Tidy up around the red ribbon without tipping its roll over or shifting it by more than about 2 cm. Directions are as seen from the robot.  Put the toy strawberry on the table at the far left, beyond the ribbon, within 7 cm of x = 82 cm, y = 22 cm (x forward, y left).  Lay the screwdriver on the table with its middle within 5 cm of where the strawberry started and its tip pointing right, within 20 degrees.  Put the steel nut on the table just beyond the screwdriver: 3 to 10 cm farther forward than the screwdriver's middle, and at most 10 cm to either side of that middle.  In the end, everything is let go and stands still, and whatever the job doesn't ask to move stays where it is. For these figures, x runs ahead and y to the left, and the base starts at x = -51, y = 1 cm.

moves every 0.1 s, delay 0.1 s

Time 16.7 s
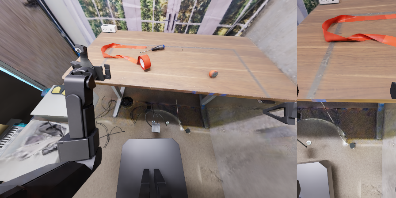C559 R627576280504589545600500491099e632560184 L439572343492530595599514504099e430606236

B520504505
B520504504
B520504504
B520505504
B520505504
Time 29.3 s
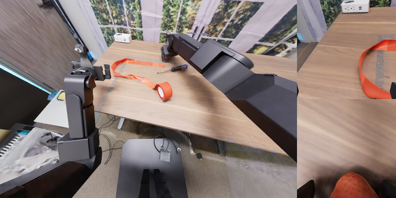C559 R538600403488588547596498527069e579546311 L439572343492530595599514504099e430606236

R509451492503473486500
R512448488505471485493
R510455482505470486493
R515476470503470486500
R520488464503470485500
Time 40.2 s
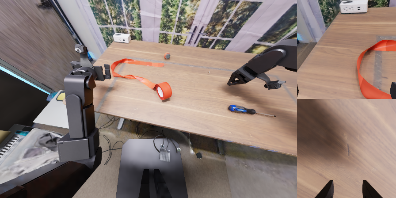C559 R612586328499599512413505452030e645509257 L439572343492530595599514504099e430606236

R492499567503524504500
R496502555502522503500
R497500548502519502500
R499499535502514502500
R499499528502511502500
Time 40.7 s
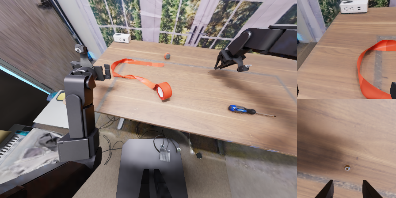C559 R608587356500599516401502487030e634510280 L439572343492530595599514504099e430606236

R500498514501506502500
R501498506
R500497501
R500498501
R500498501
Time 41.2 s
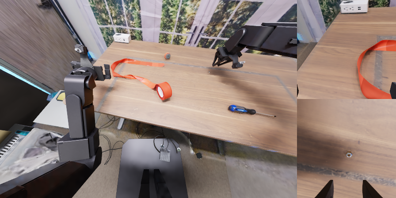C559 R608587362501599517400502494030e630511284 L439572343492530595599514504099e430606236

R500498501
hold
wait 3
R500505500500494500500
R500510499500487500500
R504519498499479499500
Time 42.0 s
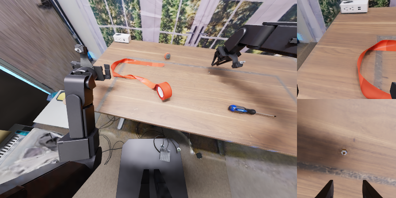C559 R606587362498598518401500490030e630511284 L439572343492530595599514504099e430606236

R507524498499473499500
R511525498499478498500
R510521499499483497500
R503517501500490498500
R502517502
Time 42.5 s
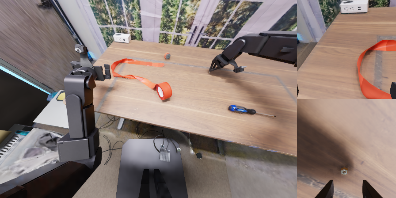C559 R607596362490598516414499449030e629515286 L439572343492530595599514504099e430606236

R502518499
R502517498
R500511499
R500505499
R500504499
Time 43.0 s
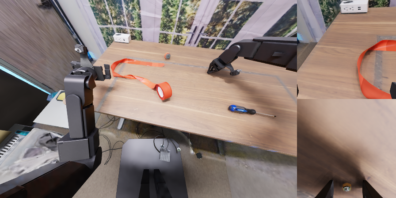C559 R607601362490598516414499448030e628518287 L439572343492530595599514504099e430606236

R500504499
R500504499
R500504499
R500504499
R500504499
R500504499
R500504499
R500504499
R500504499
R500504499
R500504499499500499471
R500504499499500499471
R497504497499499500485
R496503497499498500495
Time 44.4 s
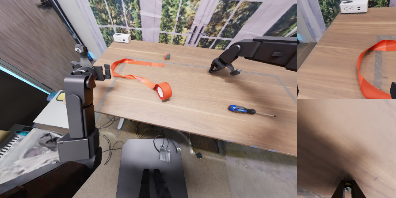C559 R609601363491598517414501450007e628518287 L439572343492530595599514504099e430606236

R496503497498498500495
R496503497499499500495
R497489498
R496476498
R498469501
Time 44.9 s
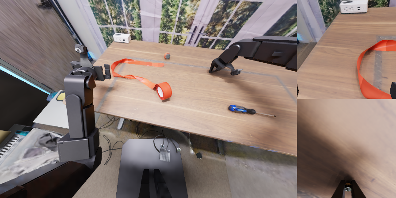C559 R608601361492599514414501448007e628517287 L439572343492530595599514504099e430606236

R500464505503500502494
R503475504503501501494
R502486503
R500491502
R501490502
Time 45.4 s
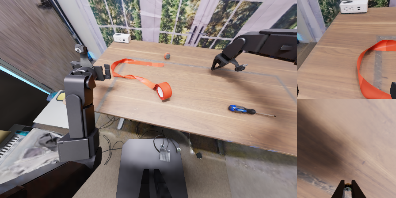C559 R607594361492599513415501447007e629514286 L439572343492530595599514504099e430606236

R502490503
R502490503
R502492503
R501495502
R500498501
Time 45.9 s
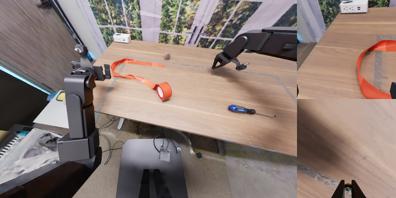C559 R608592362492599515415501448007e629513286 L439572343492530595599514504099e430606236

hold
hold
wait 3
R505495489500503501494
R510490478500507501494
R518487458500511500494
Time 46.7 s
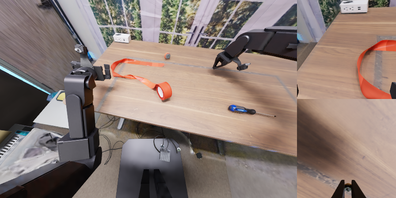C559 R608592361492599515414501450007e630513284 L439572343492530595599514504099e430606236

R520488445499513500495
R519494435499512501495
R518500435500513501495
R518502434499513501495
R518503435499513501495
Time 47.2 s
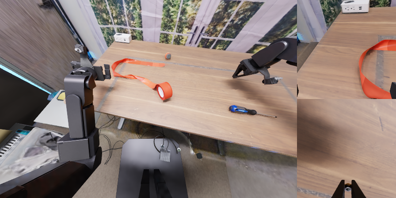C559 R623586333497598518402501479007e646510254 L439572343492530595599514504099e430606236

R521502436499514501495
R521503435499514500495
R515518452499510500495
R507534468499505500495
R501537484497501500495
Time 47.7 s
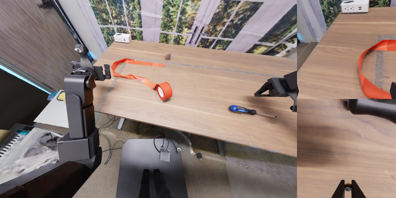C559 R635588306500598521400500503007e651511227 L439572343492530595599514504099e430606236

R498533488495500500495
R500525495
R499522497497499500495
R502516496497500500521
R503511495497501499521
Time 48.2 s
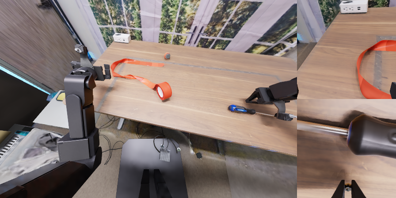C559 R634599304500598520400500503008e651511230 L439572343492530595599514504099e430606236

R502508497498500499516
R501508497
R501508496
R501507497
R502505498
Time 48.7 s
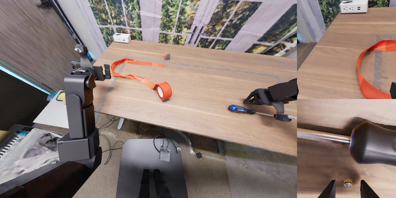C559 R635600303501598519400500503026e651511230 L439572343492530595599514504099e430606236

R502503500
R501502499
hold
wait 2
R500488500
R500476499
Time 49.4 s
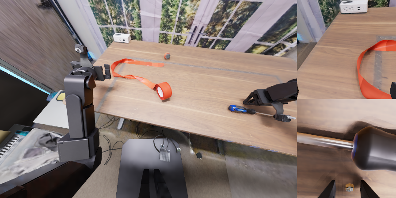C559 R635601302501599516400500503026e651511230 L439572343492530595599514504099e430606236

R498457499
R497442496504500501500
R494445494505500501500
R494454494505500500500
R493467494504499500500
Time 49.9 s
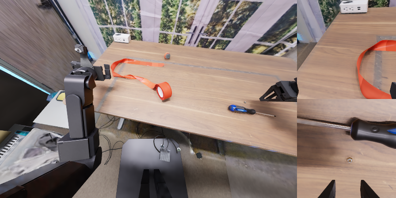C559 R635582298500599513400500505026e651511219 L439572343492530595599514504099e430606236

R496474497505499500500
R498484498503499500500
R498491501e499497495
R498494502e499496498
R498498498
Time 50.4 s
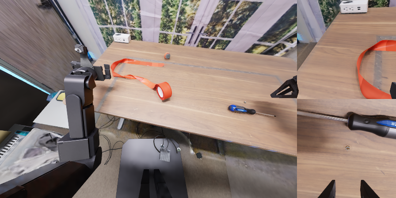C559 R635574297501599517400500504026e651511214 L439572343492530595599514504099e430606236

R497498499
R497497500
R498498499
hold
hold
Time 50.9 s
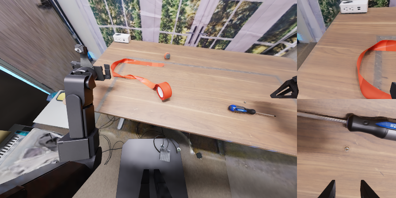C559 R634574297501599517400500504026e651510214 L439572343492530595599514504099e430606236

hold
hold
hold
hold
hold
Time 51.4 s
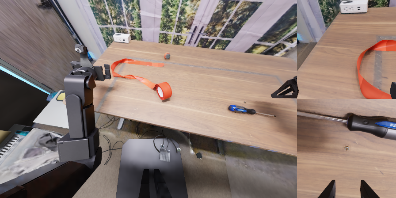C559 R634574296501598517400500504026e651510213 L439572343492530595599514504099e430606236

hold
hold
hold
hold
hold
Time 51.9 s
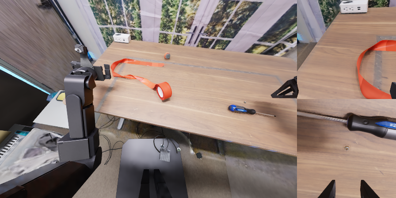C559 R634574296501598517400500504026e651510213 L439572343492530595599514504099e430606236

hold
hold
hold
hold
hold
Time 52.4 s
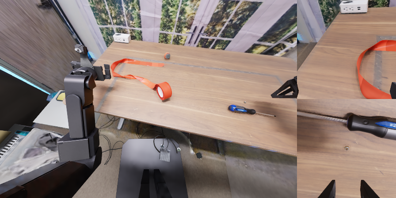C559 R634574296501598517400500504026e651510213 L439572343492530595599514504099e430606236

done
